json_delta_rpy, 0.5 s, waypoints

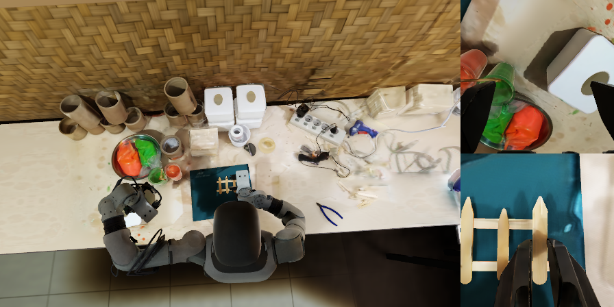R 243 -27 27, 52 3 -85, 5 -100 0, 11. L 163 333 193, -1 0 -100, -67 74 0, 81. Camera 45 23 1089, 30 0 -95, -3 -100 -1

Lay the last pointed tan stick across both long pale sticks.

{"right": {"position": {"x": -2.6, "y": 0.1, "z": -7.3}, "rotation": {"roll": 0.1, "pitch": 0.0, "yaw": -0.6}, "grip": 0.00}, "left": {"position": {"x": 0.2, "y": 0.1, "z": 0.1}, "grip": 1.00}}
